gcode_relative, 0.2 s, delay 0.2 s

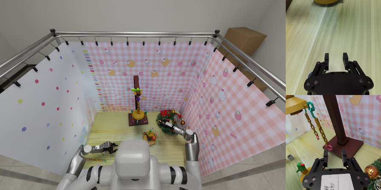R 441 -209 231, 58 81 -10, 76 -58 -28, 30. L 257 207 67, 26 -83 -50, -97 -25 -9, 30. Camera -113 -31 1173, 69 0 -72, 0 -100 1

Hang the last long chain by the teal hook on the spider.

T1 G91 G1 X0.0 Y0.0 Z0.0 A0.0 B0.0 C0.0 S30.7
T2 G91 G1 X-21.9 Y35.5 Z-5.1 A9.0 B2.9 C-0.1 S30.5
